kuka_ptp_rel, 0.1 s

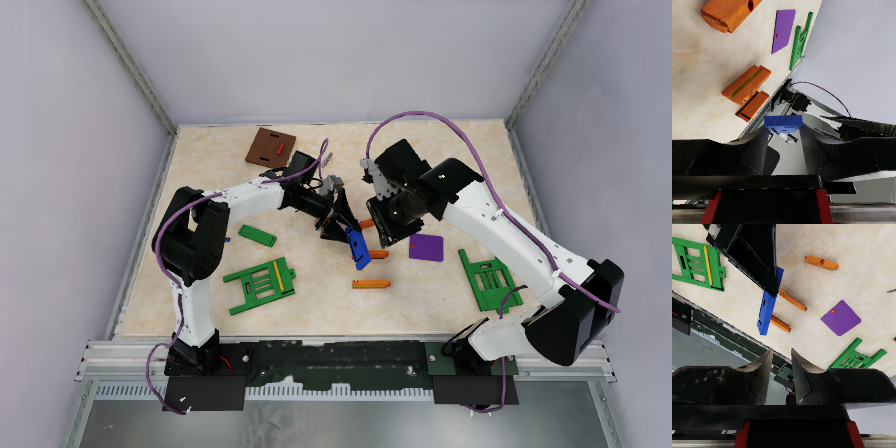R joints 38 82 80 -66 -5 9, 221 -113 197, 22 30 -93, 50 -85 -16, 28. L joints -30 117 77 -23 59 -49, 278 -38 118, -22 -87 -44, 19 -48 85, 46. Camera -108 -19 862, 48 3 -88, 0 -100 -3

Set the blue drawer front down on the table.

R: PTP_REL {A1 -0.11, A2 -0.89, A3 -0.52, A4 0.48, A5 0.23, A6 2.17}
R: GRIP(29.0)
L: PTP_REL {A1 -0.63, A2 0.29, A3 -0.81, A4 4.03, A5 0.61, A6 -2.19}
L: GRIP(34.1)
